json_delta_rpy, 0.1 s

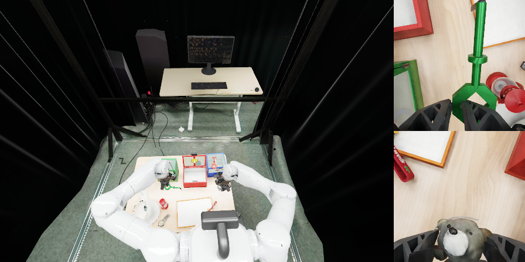R 392 -106 71, -9 24 -97, 94 35 0, 43. L 382 267 189, -2 -6 -100, -99 17 1, 9. Camera -57 72 1274, 64 -1 -77, -3 -100 -1

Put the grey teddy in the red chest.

{"right": {"position": {"x": -2.7, "y": 14.4, "z": 15.3}, "rotation": {"roll": 0.0, "pitch": -0.8, "yaw": 3.4}, "grip": 0.00}, "left": {"grip": 0.00}}
